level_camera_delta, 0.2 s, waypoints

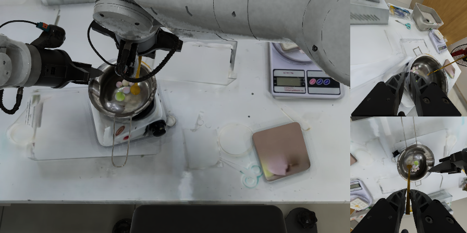R -105 720 457, -9 97 24, -96 -15 25, 10. L -209 821 466, 58 75 32, 79 -41 -47, 9. Camera 943, -6 91 41, 100 6 0

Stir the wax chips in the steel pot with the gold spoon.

R484447500501500501490 L500500500500500500491
